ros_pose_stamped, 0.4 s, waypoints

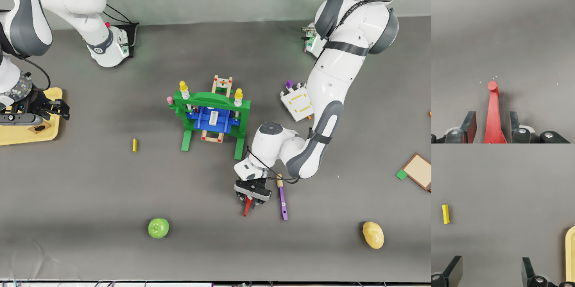R 468 -514 303, 0 0 -100, 0 -100 0, 60. L 728 125 36, 58 -16 -80, -31 -95 -3, 35. Camera 827 39 1061, -32 -4 -95, 0 100 -4
right_pose: {position: {x: 0.4683, y: -0.5141, z: 0.3035}, orientation: {x: 1.000, y: -0.002, z: 0.002, w: 0.001}}
right_gripper: {position: 0.0600}
left_pose: {position: {x: 0.7278, y: 0.1246, z: 0.0362}, orientation: {x: 0.936, y: -0.157, z: 0.313, w: 0.034}}
left_gripper: {position: 0.0351}

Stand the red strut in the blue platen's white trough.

right_pose: {position: {x: 0.4681, y: -0.5140, z: 0.3035}, orientation: {x: 1.000, y: -0.002, z: 0.002, w: 0.001}}
right_gripper: {position: 0.0605}
left_pose: {position: {x: 0.7389, y: 0.1206, z: 0.0240}, orientation: {x: 0.938, y: -0.158, z: 0.305, w: 0.037}}
